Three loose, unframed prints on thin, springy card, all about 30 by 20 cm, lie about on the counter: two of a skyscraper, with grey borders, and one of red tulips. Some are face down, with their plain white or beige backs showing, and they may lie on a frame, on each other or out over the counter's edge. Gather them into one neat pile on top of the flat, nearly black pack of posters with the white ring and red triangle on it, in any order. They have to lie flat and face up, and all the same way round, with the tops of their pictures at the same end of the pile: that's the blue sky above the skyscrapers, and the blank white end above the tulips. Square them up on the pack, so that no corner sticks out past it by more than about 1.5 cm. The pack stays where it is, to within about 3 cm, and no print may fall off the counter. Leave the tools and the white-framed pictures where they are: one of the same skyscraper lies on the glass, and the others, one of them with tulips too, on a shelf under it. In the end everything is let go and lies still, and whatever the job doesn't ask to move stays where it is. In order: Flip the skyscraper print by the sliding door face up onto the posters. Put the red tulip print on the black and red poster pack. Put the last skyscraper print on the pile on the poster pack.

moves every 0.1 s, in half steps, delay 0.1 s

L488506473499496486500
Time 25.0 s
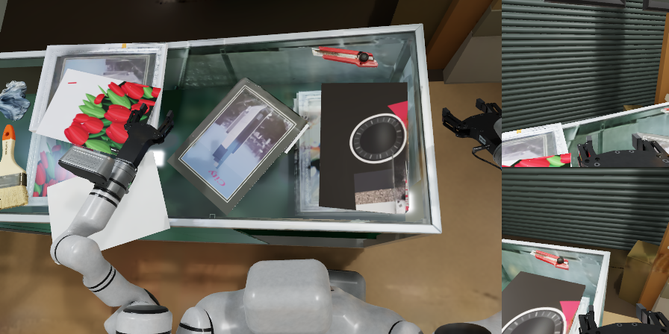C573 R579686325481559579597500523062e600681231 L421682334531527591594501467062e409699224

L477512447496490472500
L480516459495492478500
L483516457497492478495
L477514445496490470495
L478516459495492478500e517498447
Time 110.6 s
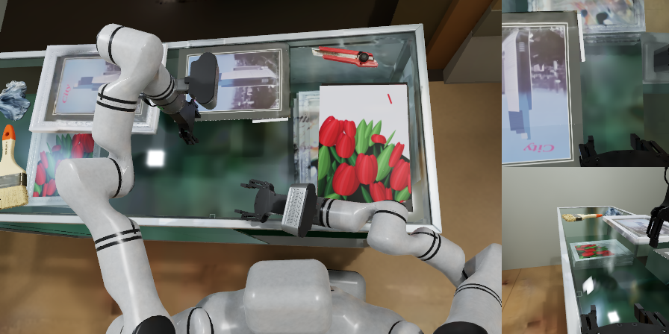C573 R462710287412542522523496597057e579694243 L438699327501600500495500400058e419636284

hold
hold
hold
R500488500 L511518519504498500477
R500478502 L520532535506498500477
R500470504 L526536536504500500484
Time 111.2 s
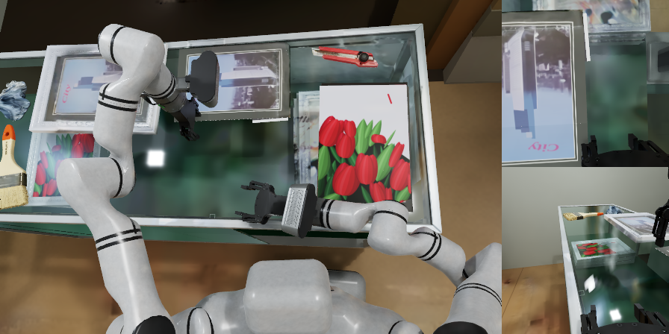C573 R462710285412543521523498597057e579693244 L438699329500600501496501400051e420636284

R498468504 L524530528
R496476504 L517522517502500500500
R496484504 L513518513502498500489
R498488504 L511518511500500500489
R498490504 L510518509500500500493
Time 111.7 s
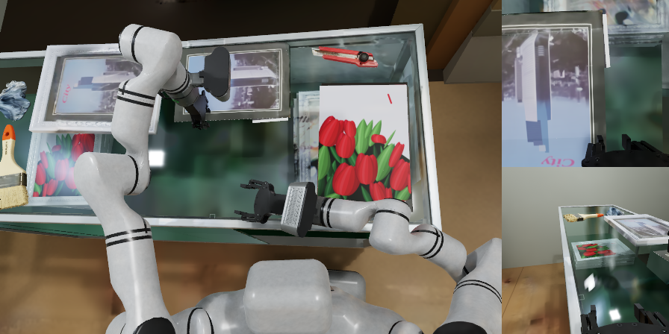C573 R462706286413544521522497597057e579692246 L442706336500600505497505400032e426638285

R498490504 L510514509
R496490504 L508514506
R498492504 L508512504
R498494502 L506514502
L504516500
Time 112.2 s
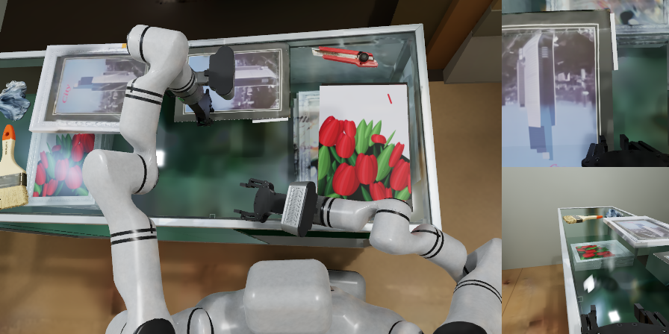C573 R462705286412543522523497597057e579692246 L444709338500600505497505400026e429638286

L502512498
L500508496e490506499
L500504498e490504499
hold
hold
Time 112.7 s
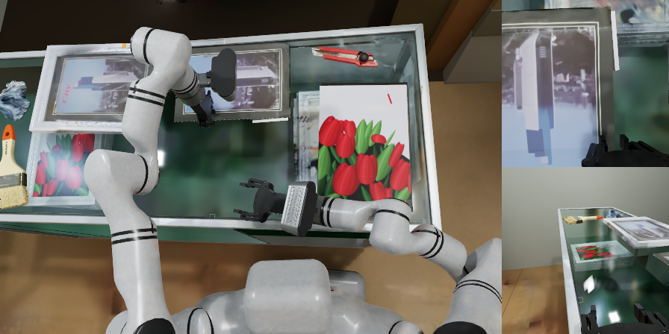C573 R462705286412543522523497597057e579692246 L444711338500600505496505400026e429639286

hold
hold
L502504500
L502508502
L500508502
L500504498
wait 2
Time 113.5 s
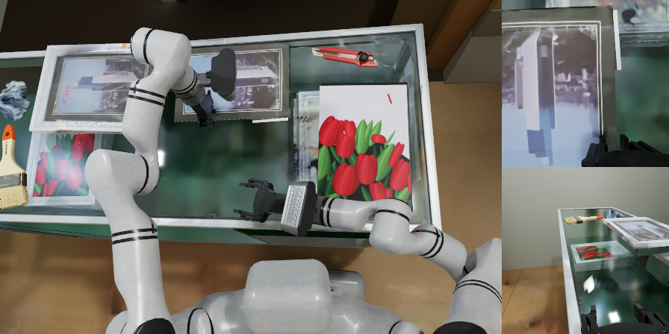C573 R462705286412542522523497597057e579692246 L444712339500600505497505400026e429639286

hold
hold
L500502498
L500504500
hold
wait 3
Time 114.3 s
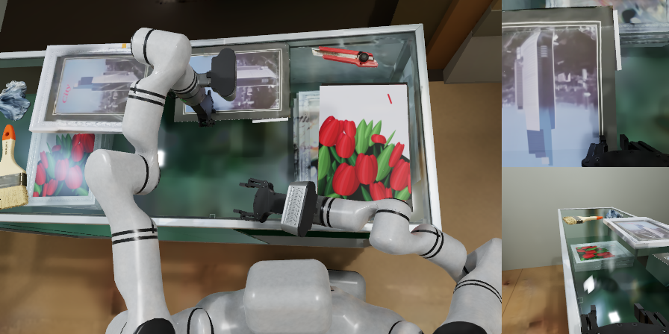C573 R462705286412542522523497597057e579692246 L444712339500600505497505400025e429639286

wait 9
L502502504
L502502508
L501502510e512496501
L501502512
L502502508
L502502506e494504500
